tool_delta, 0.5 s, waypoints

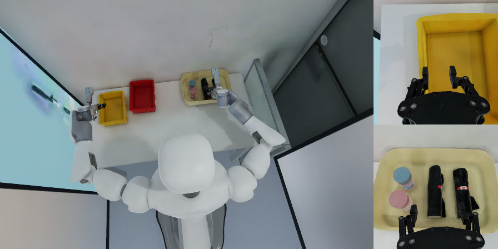R 144 1055 692, -15 67 73, 98 0 20, 69. L -592 1116 596, -11 76 64, 99 0 17, 34. Camera 1242, -1 93 38, 100 1 0

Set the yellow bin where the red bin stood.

R500500500500500500501 L490468492501499499501
